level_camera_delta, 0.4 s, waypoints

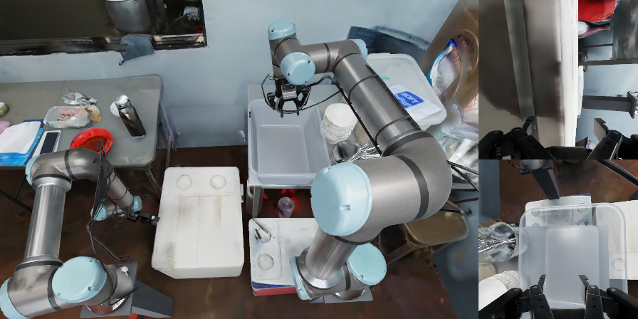R 175 716 668, 21 98 -7, -98 21 1, 50. L -435 1388 513, 94 27 -20, 26 -96 -9, 88. Camera 1799, -1 84 55, 100 1 0

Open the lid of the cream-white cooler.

R500500499500500500499 L502492500500500500499
